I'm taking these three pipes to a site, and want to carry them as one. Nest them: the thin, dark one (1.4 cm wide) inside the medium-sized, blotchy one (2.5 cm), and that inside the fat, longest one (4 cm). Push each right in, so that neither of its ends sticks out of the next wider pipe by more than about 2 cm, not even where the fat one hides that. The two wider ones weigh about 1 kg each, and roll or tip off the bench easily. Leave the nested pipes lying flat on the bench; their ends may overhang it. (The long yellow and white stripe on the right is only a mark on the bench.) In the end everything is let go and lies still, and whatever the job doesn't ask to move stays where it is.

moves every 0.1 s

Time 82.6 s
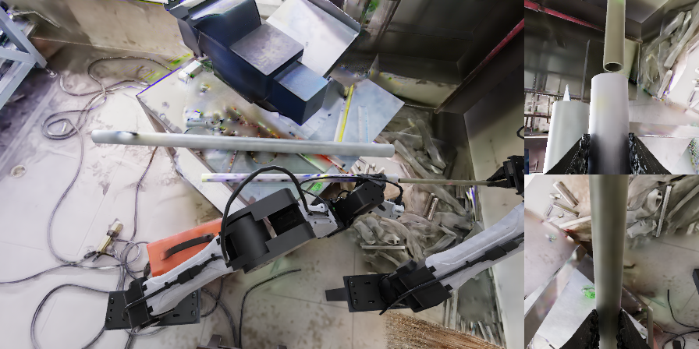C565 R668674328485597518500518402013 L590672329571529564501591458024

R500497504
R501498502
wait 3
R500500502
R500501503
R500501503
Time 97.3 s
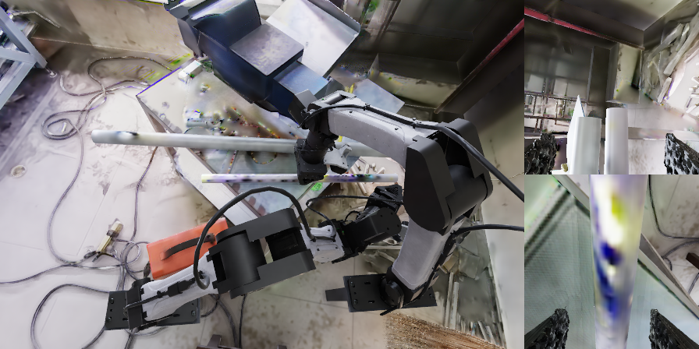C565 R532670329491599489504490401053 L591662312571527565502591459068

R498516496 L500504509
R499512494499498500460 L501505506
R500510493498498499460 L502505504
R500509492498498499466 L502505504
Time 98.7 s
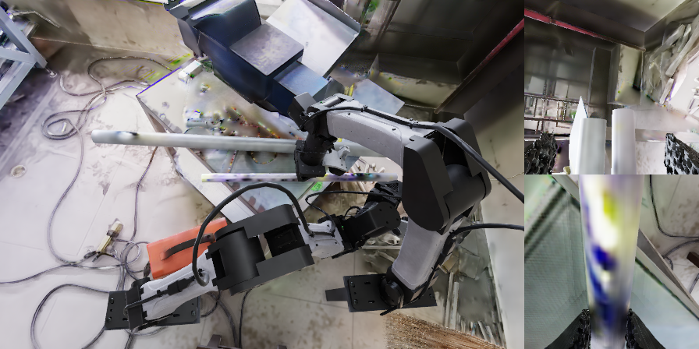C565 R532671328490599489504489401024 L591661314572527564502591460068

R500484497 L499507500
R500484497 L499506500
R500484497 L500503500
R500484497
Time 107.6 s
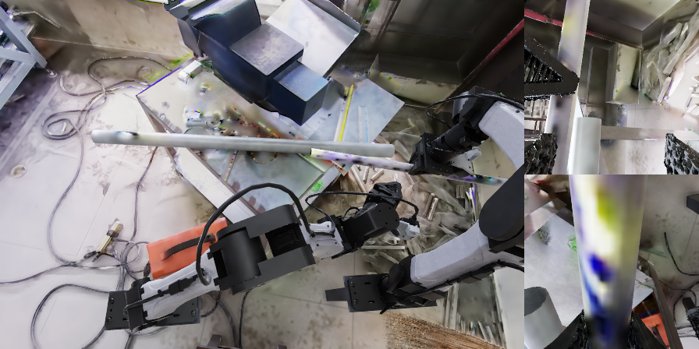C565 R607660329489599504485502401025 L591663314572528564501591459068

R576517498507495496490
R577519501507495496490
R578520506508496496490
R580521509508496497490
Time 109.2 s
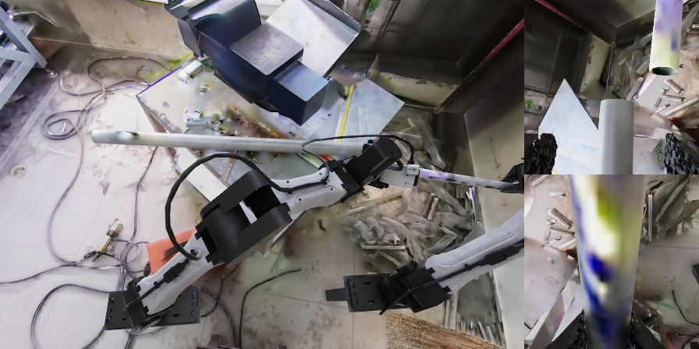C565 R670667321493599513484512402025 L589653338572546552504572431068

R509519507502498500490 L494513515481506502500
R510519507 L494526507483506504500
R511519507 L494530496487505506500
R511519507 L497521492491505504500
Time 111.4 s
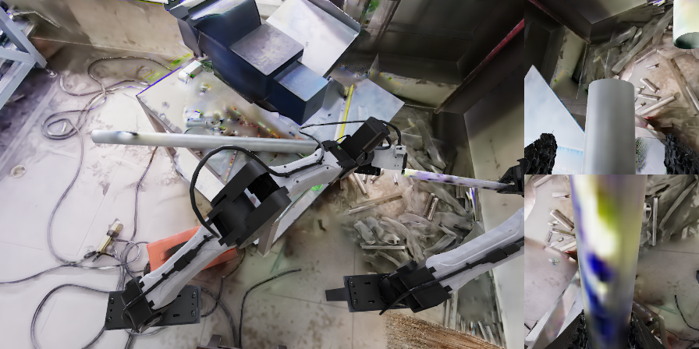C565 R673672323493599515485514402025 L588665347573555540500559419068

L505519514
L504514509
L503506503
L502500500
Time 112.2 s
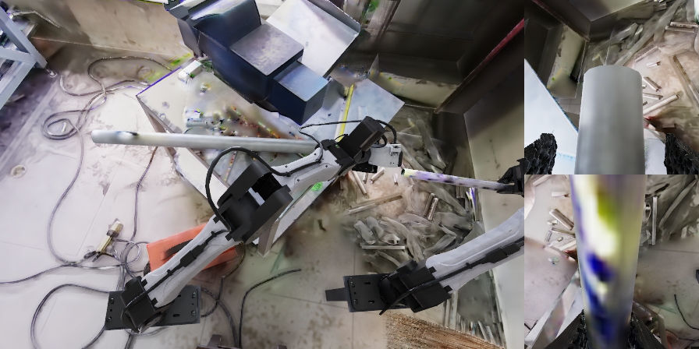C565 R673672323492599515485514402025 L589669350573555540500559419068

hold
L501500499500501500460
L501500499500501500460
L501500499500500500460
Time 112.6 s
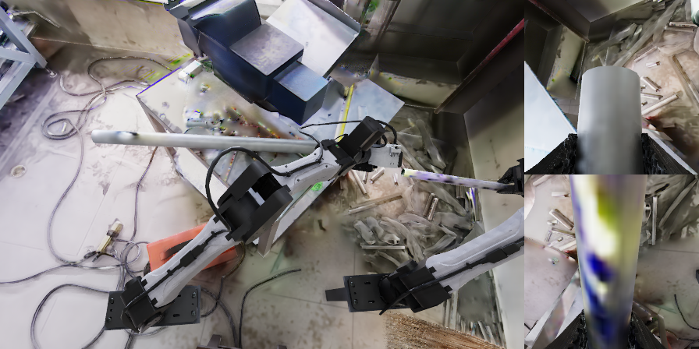C565 R673672323492599515485514402025 L590669350573555540499559419039

L500500500500500500462
L500500500500500500462
L500500500500500500461
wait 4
L500500497501501500490
L500500495502501500490
L500500489505502499490
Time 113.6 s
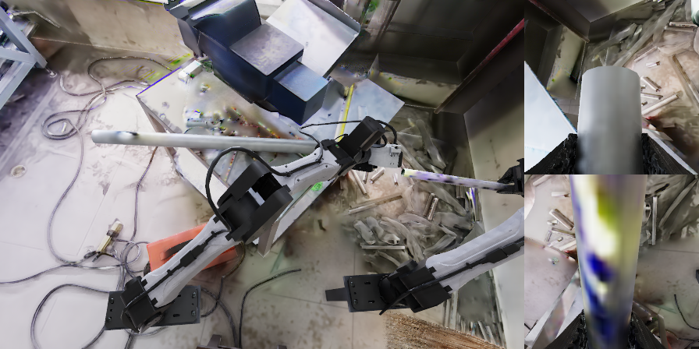C565 R673672323492599515485514402025 L590669350573555540499560420039

L499500482507504499490
R498498500 L497500478512504499490
R497498500 L496500475515504501490
R497497500 L497500473520504501490
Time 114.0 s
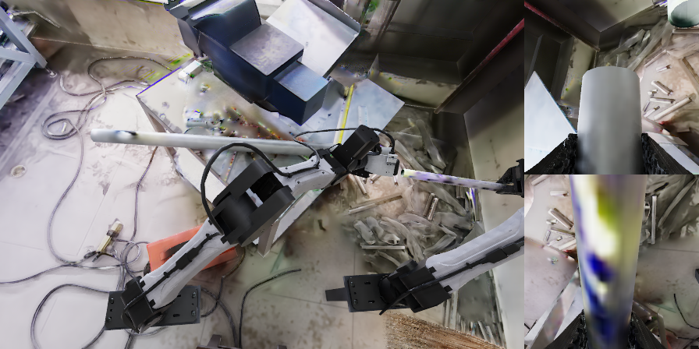C565 R672673323492599514485513402025 L589669347577548543498569428039

R496495501 L498500473523503500490
R497493502 L498499473526503499490
R497492502 L498499472526504499490
R498491502 L499499475522503500490
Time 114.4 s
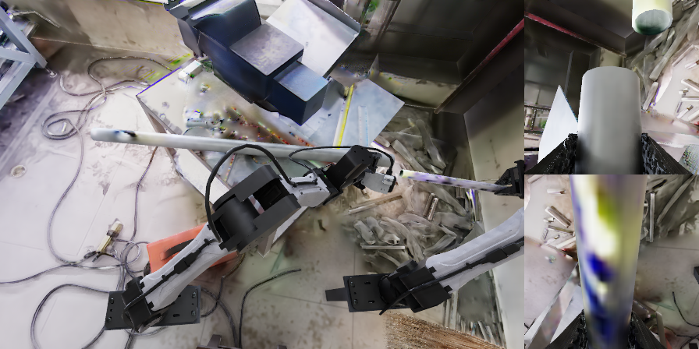C565 R671674322491599514485512402025 L588670342579534551497585448039

R499490502 L499498478517503500490
R500490503 L500498482510502501490
R500490503 L500498485506502501490
R500490502 L500498488504501502490
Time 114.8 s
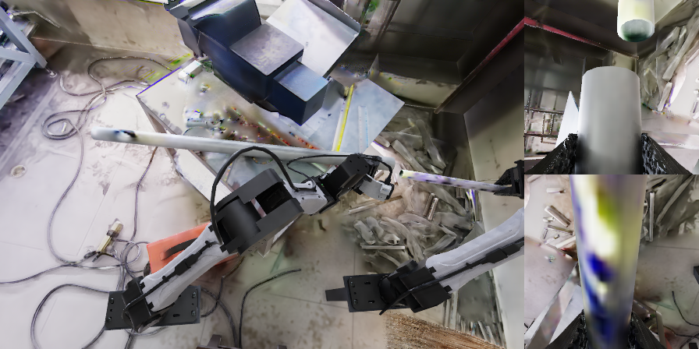C565 R671673322491599514485512402025 L588670340580529553497590456039

R500490502 L500498488503501502490
R500491502 L500498488503501502490
R500494502 L500498488503501502490
L500498490
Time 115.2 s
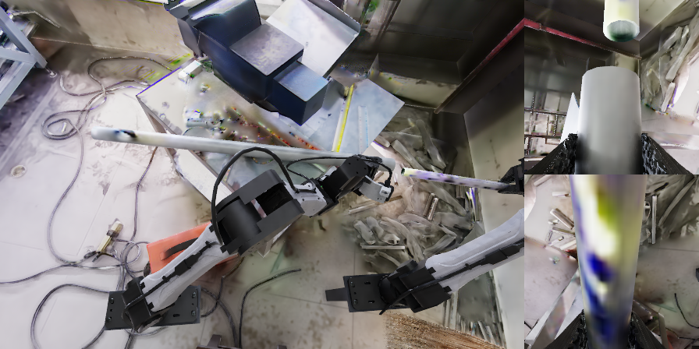C565 R672670322493599515485514402025 L588670339580527553497591458039

R499502501 L500499492
R499503501 L500499494
R500503501 L501499496
R500503502 L500499498
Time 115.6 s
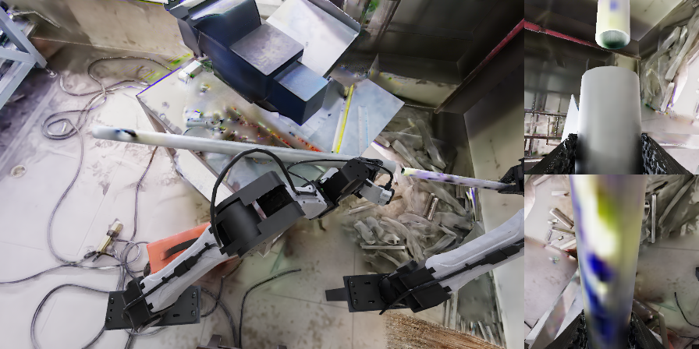C565 R671670322493599515484514402025 L588670337580528553496591459039

R500503501
R500503501
R501502501
R501502500
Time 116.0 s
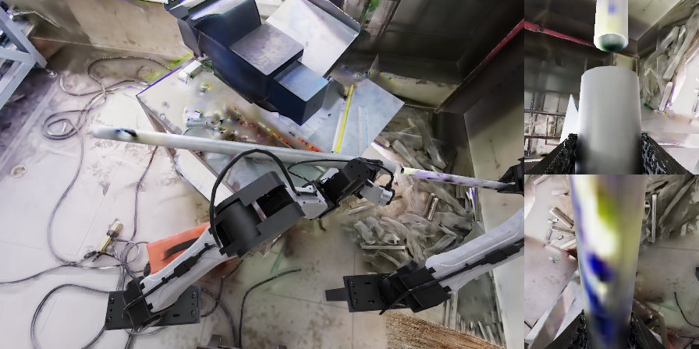C565 R671670323493599515485514402025 L588670336580529553496591458039

R501502500
R501502500
R501502500
R499502501
R497502503
R495501505
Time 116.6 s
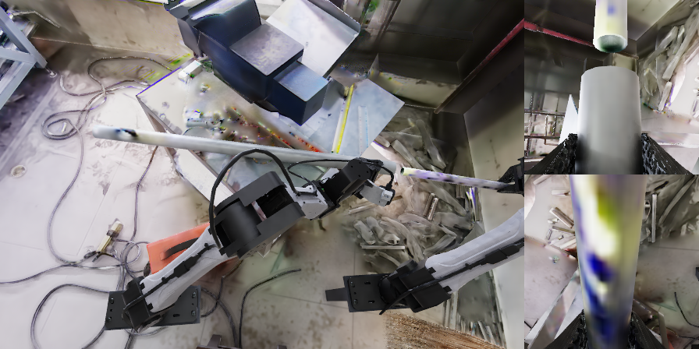C565 R671670323493599515485514402025 L588670336580529553495590458039

R493501506
R492501505
R491501504
R493499502
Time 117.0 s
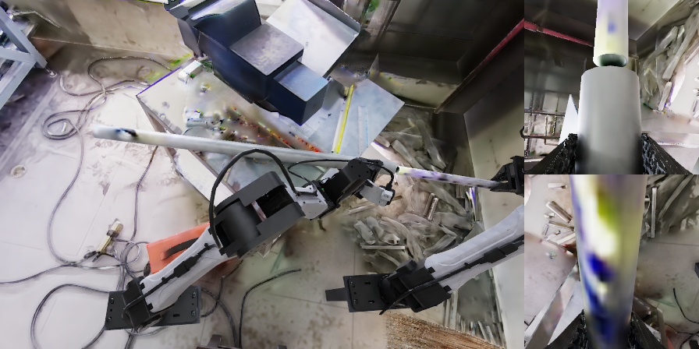C565 R668672324490599513485512402025 L588670336580529553495590458039

R495496502
R499492502502501497490
R503489503503501496490
R504487503503501496490
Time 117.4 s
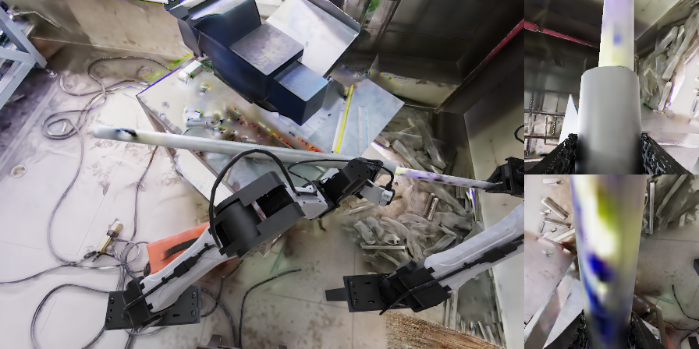C565 R666674324489599513485511402025 L588670336580529553495590458039

R504488503503501496490
R503489502502501497490
R502490501502500497490
R502492501
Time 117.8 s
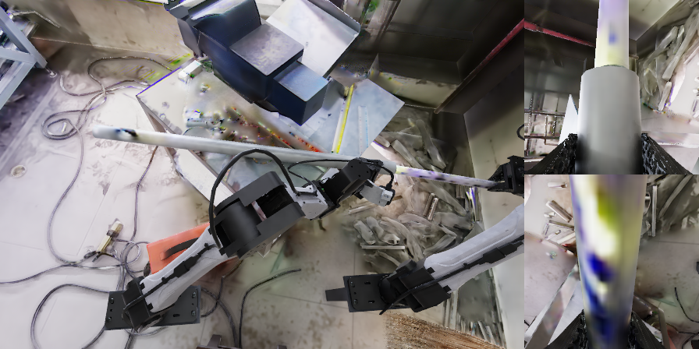C565 R666672324491599514485513402025 L588670336580529553495590458039

R502494501
R502498501
hold
R501502501
R501502500
R499503502
R497504503
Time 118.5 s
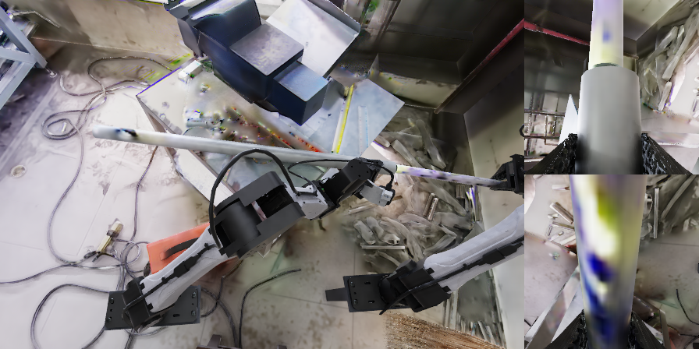C565 R667670325492599515485514402025 L588670336580529553495590458039

R495504506500498501490
R493504508
R492503510500497501490
R491503511500496501490
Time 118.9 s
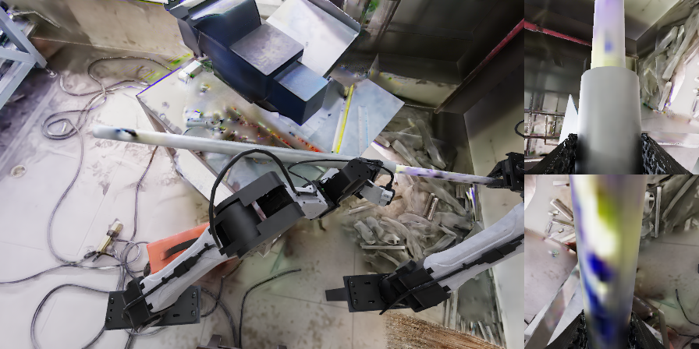C565 R665671327492599515487514402025 L588670336580529553495590458039

R492503509500497501490
R494503508
R497503505
R498503502
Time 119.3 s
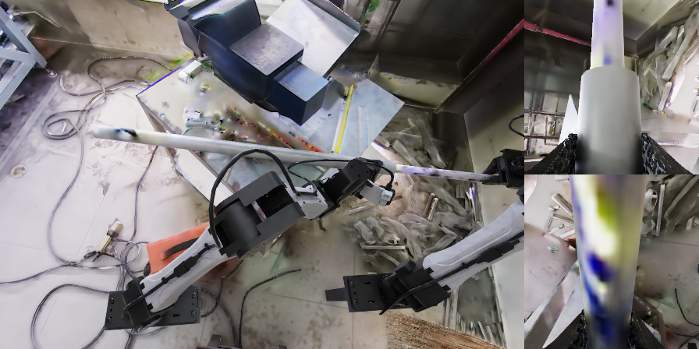C565 R663671329492599515490514401025 L588670336580529553495590458039

R500502501
R500502501
R500503501
R500503501
R500502501
R500502501
R491503502
R483503503
R464504504
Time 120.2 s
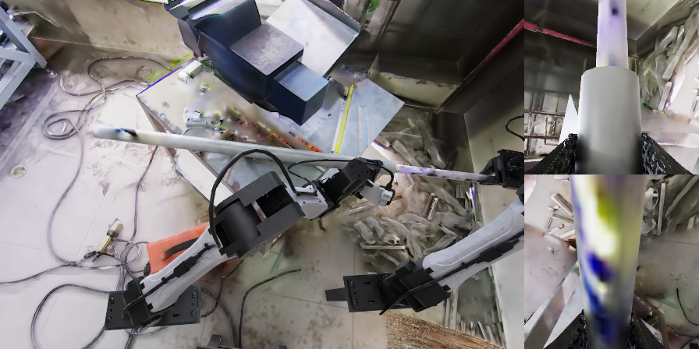C565 R660673329491599514489513401025 L588670336580529553495590458039

R448500505
R442495508
R443493511502500497490
R448495510502501497490
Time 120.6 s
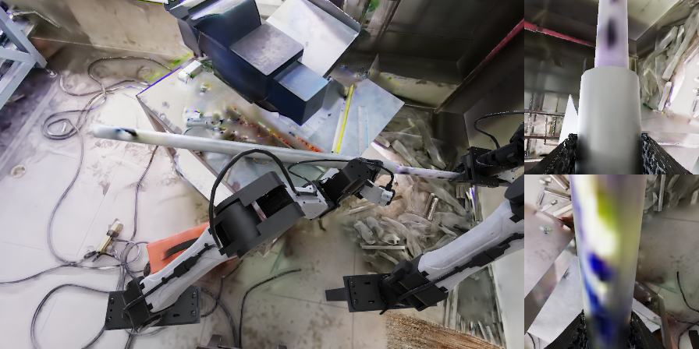C565 R640672332489598514491513401025 L588670336580529553495590458039

R449498507501502497490
R449501505500503498490
R447503503500503499490
R447503503499503499490
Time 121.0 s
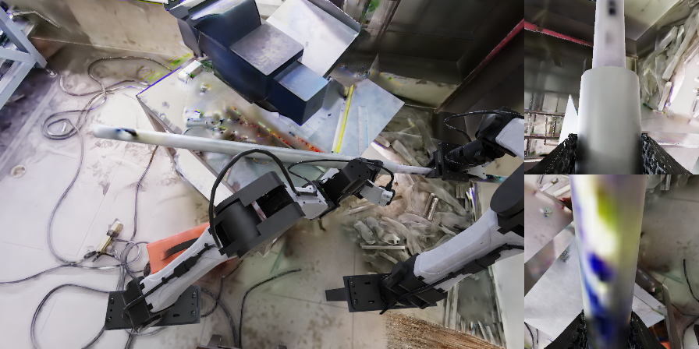C565 R621672334490598515491514401025 L588670336580529553495590458039

R448503504500503498490
R458503503499503498490
R468504502499503498490
R486504499499503498526
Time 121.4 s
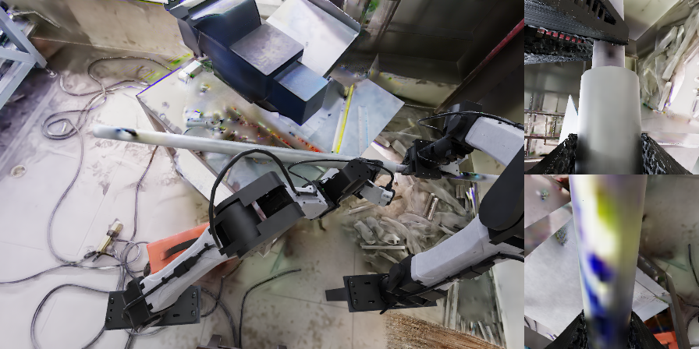C565 R606672336489598515491514401026 L588670336580529553495590458039

R498504496499503498526
R504505496499502498522
R503518490493502499500
R502528486489502500500
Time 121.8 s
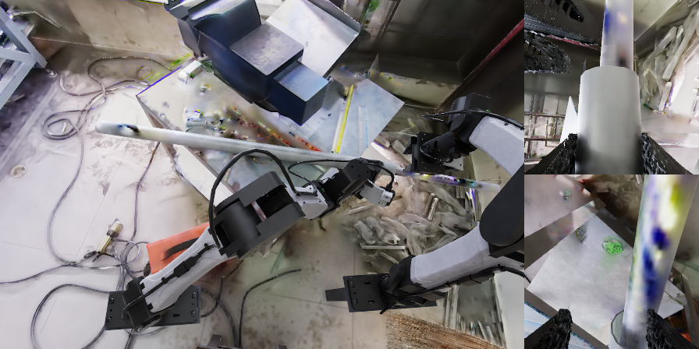C565 R606665339492597524490523403049 L588670336580529552494591459039

R502529485489501501500
R511529484489501501500
R520527484489501501500
R542523482491500499508
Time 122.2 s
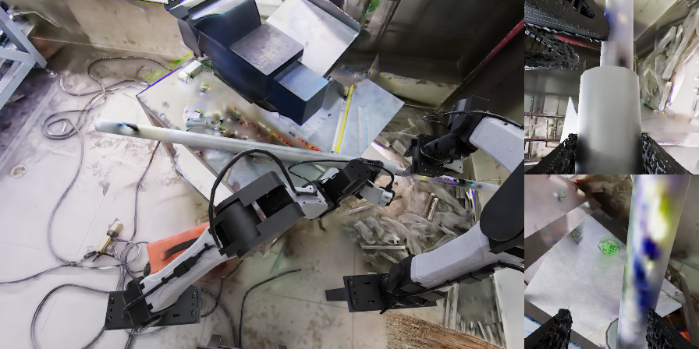C565 R608667338491597522487520403051 L588670336580529552493591459039

R562523482491499498508
R577523480491498496500
R580518483492495494500
R578515485493493493500
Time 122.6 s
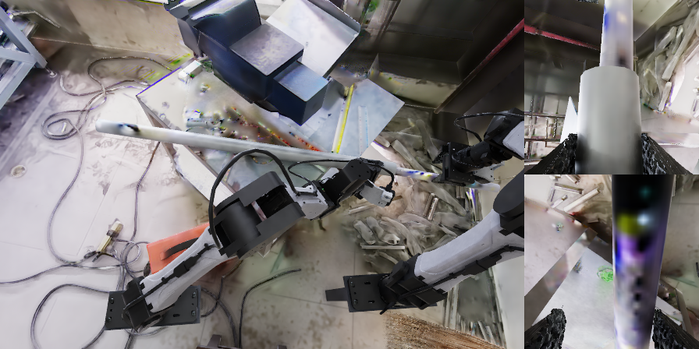C565 R632671334494598518482517403057 L588670336580529552494591459039

R577515485492493494500
R577517484492493494500
R579518484492494494500
R579518484493494494495
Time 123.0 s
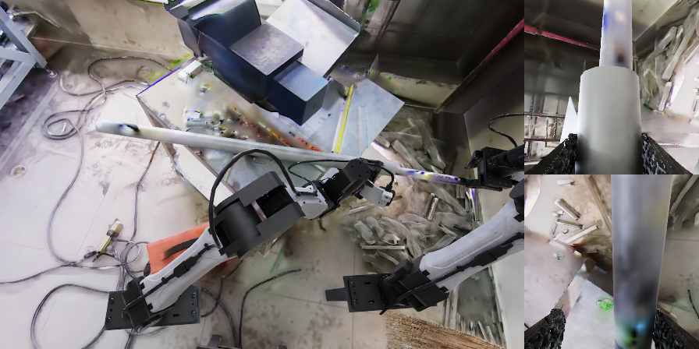C565 R657673331500599515483515403057 L588670336580529552494591459039

R578518484492494495495
R568518484493494496487
R559518486493494497489
R538516488494494499487
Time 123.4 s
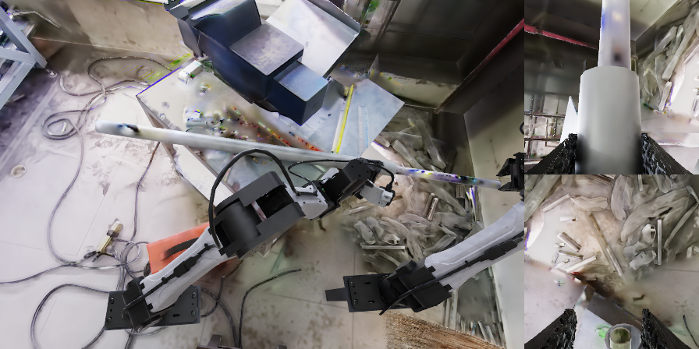C565 R680674329506599514484515402042 L588670336580529552494591459039

R525515492495494500492
R505518488493495503468
R497522487492496505471
R494524486492496506487
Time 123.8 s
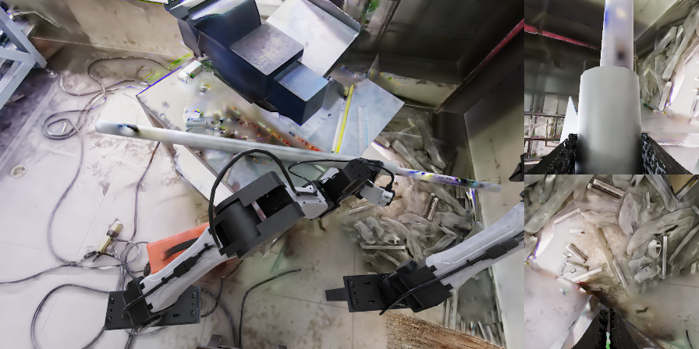C565 R685672330509598516486517402005 L588670336580529552494591459039

R495524487492497506500
R496523487493497505500
R497522488493497505500
R491519489494498504500
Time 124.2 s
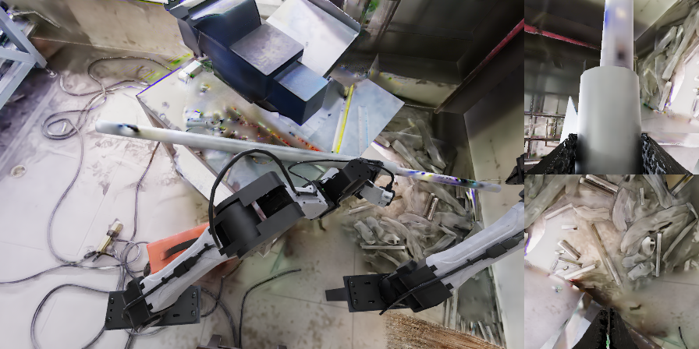C565 R684676328506599512488513402005 L588670336580529552494591459039

R486512493496499503500
R477504498
R469501502
R462490507501500499500
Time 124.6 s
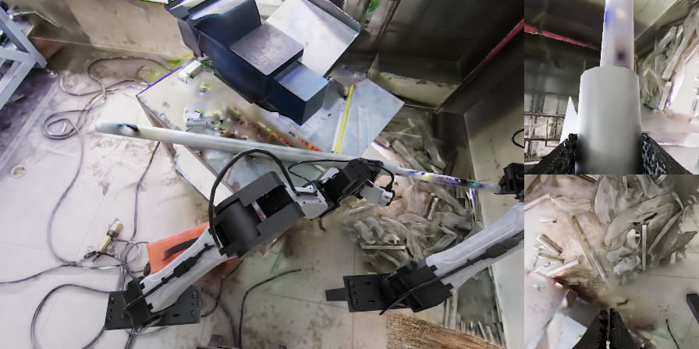C565 R680682324504600506488507401005 L588670336580529552494591459039

R449481515503499501500
R428483518503499508500
R413486520504499514500
R403489519504499519500
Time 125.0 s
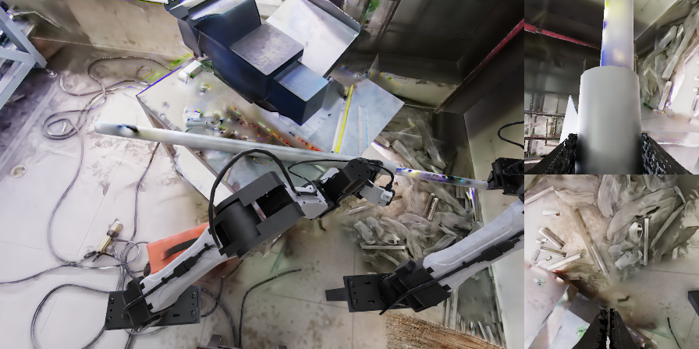C565 R668679326505600507490508401005 L588670336580529553494591458039

R400490518505499521500
R399491516504500523500
R399490513504501523500
R399491511503501524500
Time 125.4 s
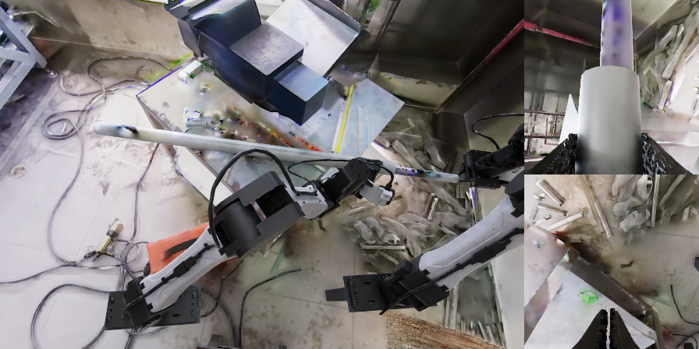C565 R645677331492599509492508401005 L588670336580529553495591458039

R400489510503502523500
R403487509503503522500
R406485509503503521500
R419485507503503518500
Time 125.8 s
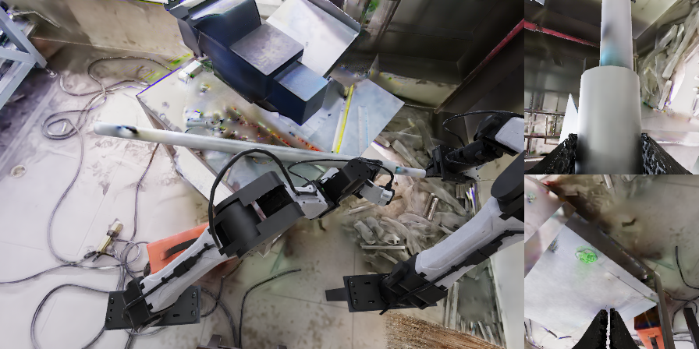C565 R621677334478597509493508401005 L588670336580529553495591458039

R431486505503504515500
R445487503503504512500
R453488503503504509500
R461488503503504508500
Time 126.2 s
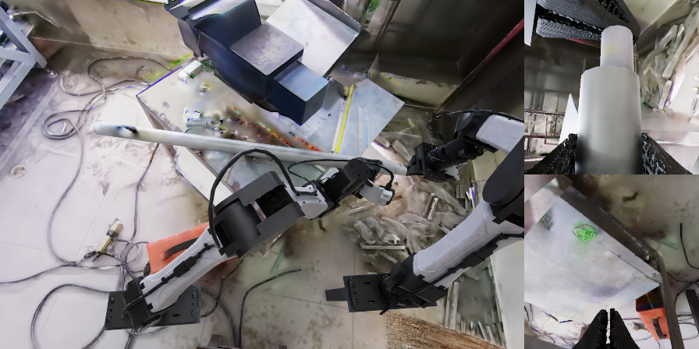C565 R609676335472596509491507401005 L588670336580529553495591458039

R464488503503503507500
R471489502503503507500
R476489502503502506500
R479489501503502506500
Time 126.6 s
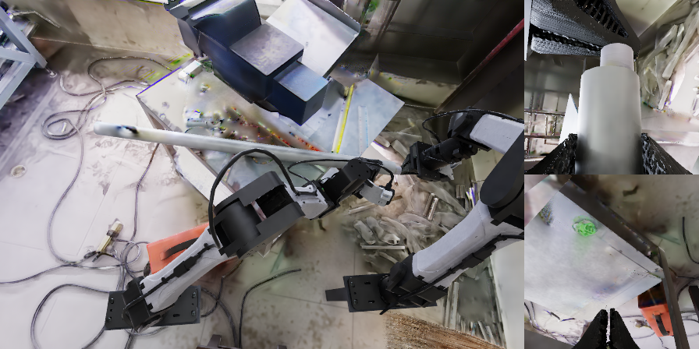C565 R606676336471595509490507401005 L588670336580529553495591458039

R480489501503502506500
R480489501504501506500
R480489501504501506500
R481490501503500506500
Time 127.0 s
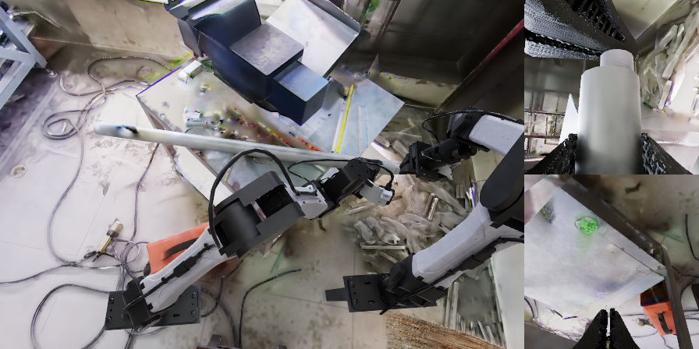C565 R604675336471595511489508401005 L588670336580529553495591458039

R485492501502500505500
R491496500501500504500
R496498498
R499500497
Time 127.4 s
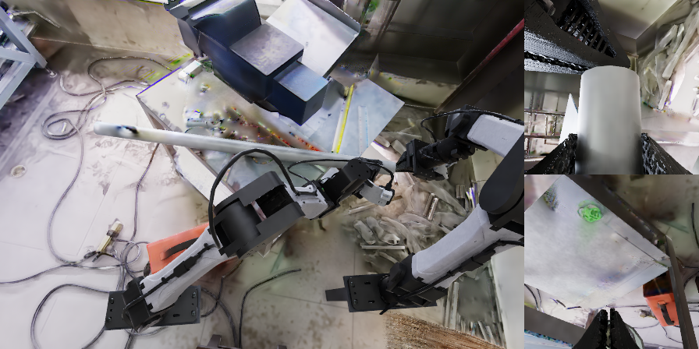C565 R601673337467593513488510401005 L588670336580529553495591458039

R500500497
R501500497
R501500498
R501501498
R501501498
R501501498
R501501498
R501500498
R501501498
R501501498
R501501498
R501501498
R501500498
hold
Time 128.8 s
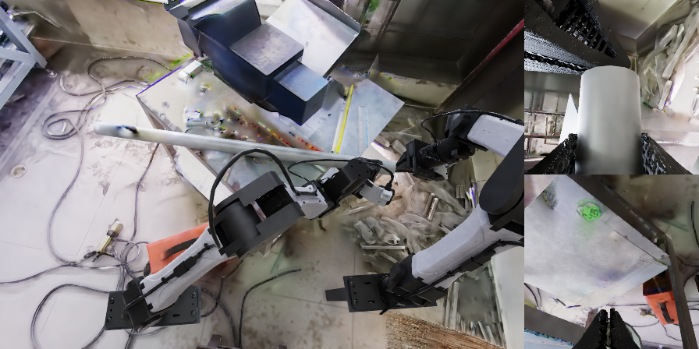C565 R600673336466593513488510401005 L588670336580529553495591458039

hold
hold
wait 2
R507499500500500499506 L500500500500500500538
R514498499500500499506 L500500499500500500538
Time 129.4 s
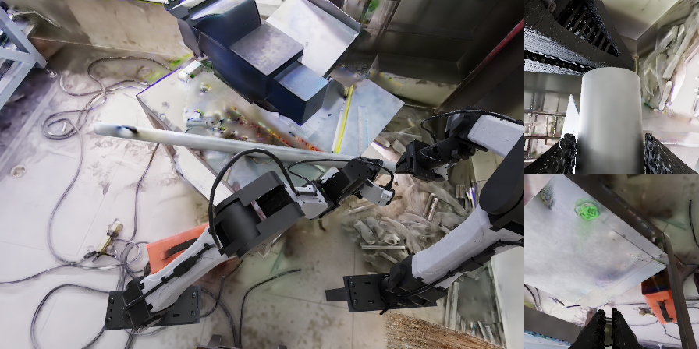C565 R600673335466593512488508401009 L588669336580528553496591459059

R527494498500500499522 L500501499500500500532
R540490501502500498519 L497507500499499503500
R545482505503499496529 L496510500498498504500
R541479505503498496520 L496510501498498504500
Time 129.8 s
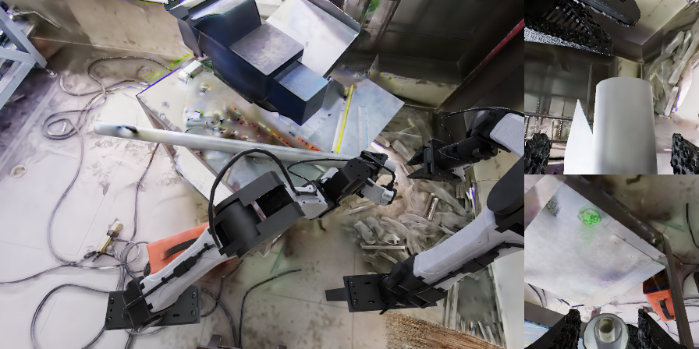C565 R610667334466593514485509402043 L589667336581525552497592460076

R533477503500497496530 L495508497498498504500
R530476500498497496521 L495506493498498504500
R529475499498497495529 L492501483498498504500
R529476498497498495519 L489497475498498504500
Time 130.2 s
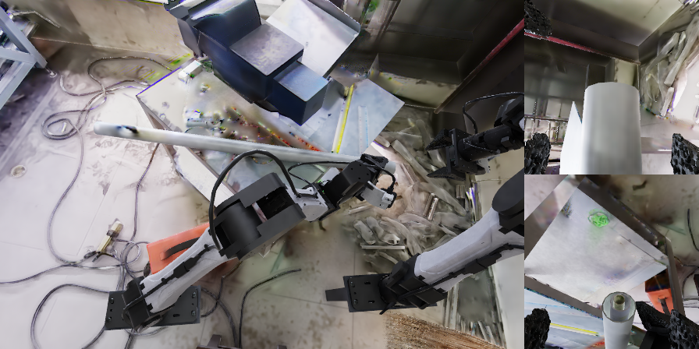C565 R617656334467593516486512402082 L588669333582528551494591459076

R525485497496498495517 L487486471499498502509
R522491498496498495508 L487474473500497500509
R517501498496498496500 L486468477500496498512
R515507500497499497500 L485467480500495498507
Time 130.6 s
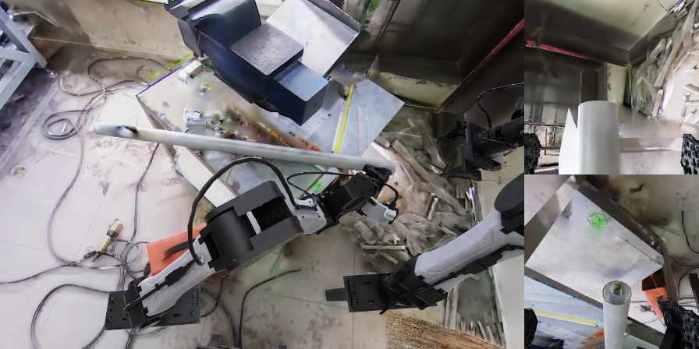C565 R619650333468594514487511401093 L586665322582531548491590458089

R515509502498499496500 L486474486500494498506
R516510504498499496500 L488481491500494498500
R516510505499499496500 L490489498499494499500
R516510506499499495500 L490495502499495499500
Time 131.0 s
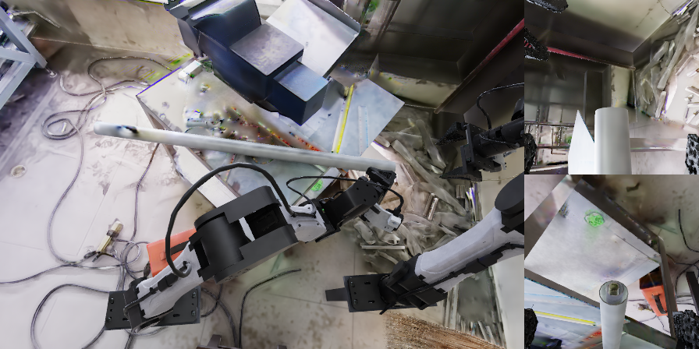C565 R619651333467594512488509401093 L585660317582529549492591459093

R514508506500500496500 L491495504499495499500
R511504506501500496500 L491495504499495499500
R509501506502500496500 L492493504499495498500
R506500505502500497500 L492493504499495498500
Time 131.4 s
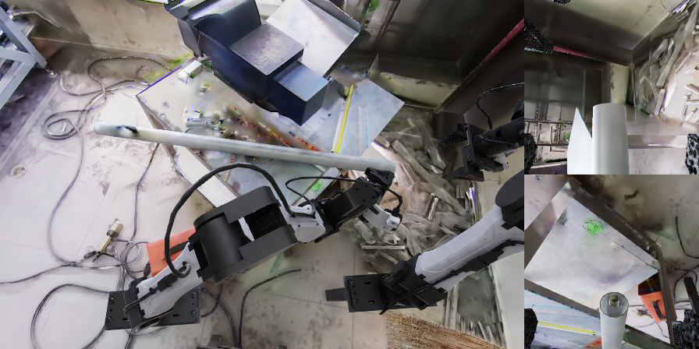C565 R622652333470595511488508401093 L584661318581530550492591459093

R503500504 L494493504499496498500
R501500502 L496493503500497498500
L498495502
hold
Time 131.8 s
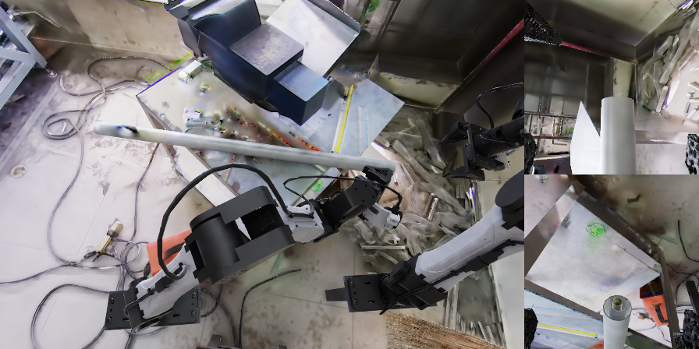C565 R623653334471595513488510401093 L583658318580529553495591458093

hold
hold
hold
hold
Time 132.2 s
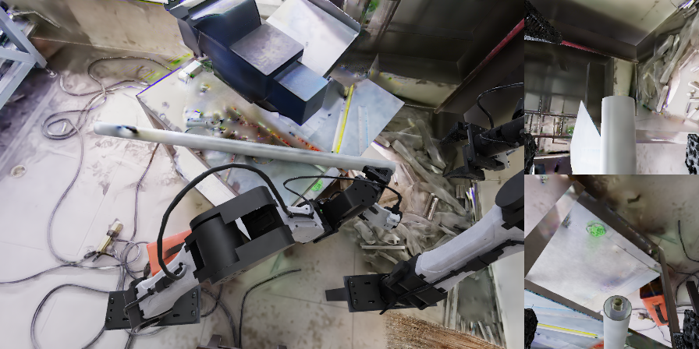C565 R623653334471595513488510401093 L583658318580529553495591458093

hold
hold
hold
hold
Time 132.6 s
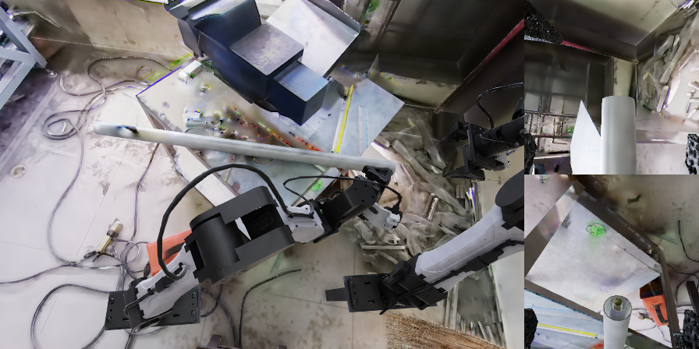C565 R623653334471595513488510401093 L583658318580529553495591458093

hold
hold
hold
hold
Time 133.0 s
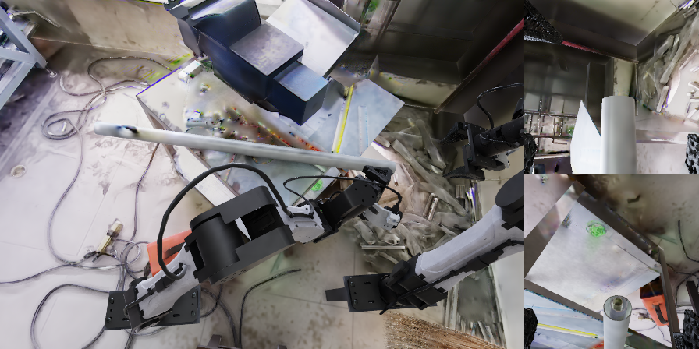C565 R623653334471595513488510401093 L583658318580529553495591458093

done
